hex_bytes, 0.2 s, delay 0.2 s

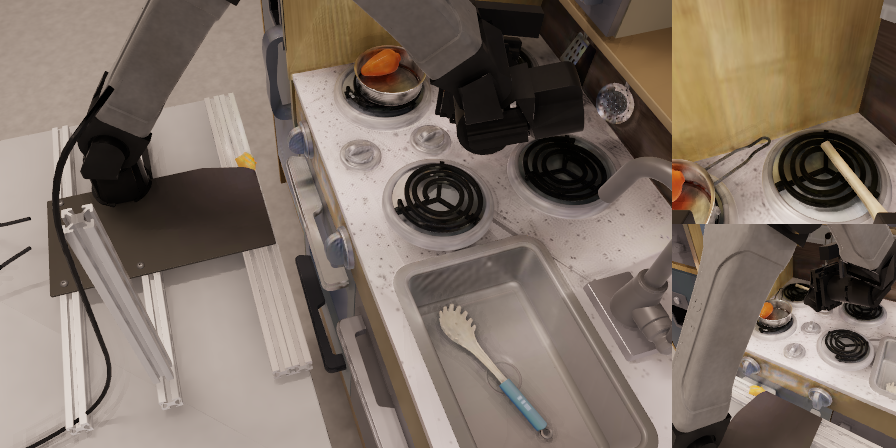R 168 556 618, 11 30 95, 99 2 -12, 32. Camera 675, 0 81 59, 100 0 0

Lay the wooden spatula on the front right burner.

7E08258378178187FE942
